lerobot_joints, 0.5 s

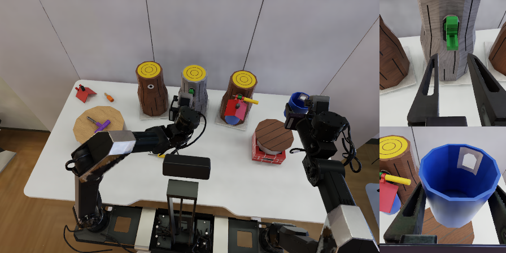R joints 0 72 -59 2 1 -1, 327 -322 306, 97 2 -24, 2 -100 1, 63. L joints -54 110 -73 -16 48 -15, 380 29 202, 96 -5 -26, -6 -100 -2, 33. Camera -154 -17 865, 55 4 -83, 10 -99 3
{"right_j1.pos": 0.5, "right_j2.pos": 71.6, "right_j3.pos": -59.1, "right_j4.pos": 1.8, "right_j5.pos": 1.0, "right_j6.pos": -0.9, "right_grip.pos": 65, "left_j1.pos": -53.5, "left_j2.pos": 110.2, "left_j3.pos": -73.2, "left_j4.pos": -15.8, "left_j5.pos": 48.1, "left_j6.pos": -15.3, "left_grip.pos": 34}

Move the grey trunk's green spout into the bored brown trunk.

{"right_j1.pos": 0.5, "right_j2.pos": 71.6, "right_j3.pos": -59.1, "right_j4.pos": 1.8, "right_j5.pos": 1.0, "right_j6.pos": -0.9, "right_grip.pos": 23, "left_j1.pos": -52.1, "left_j2.pos": 111.9, "left_j3.pos": -74.7, "left_j4.pos": -16.6, "left_j5.pos": 46.4, "left_j6.pos": -14.4, "left_grip.pos": 34}
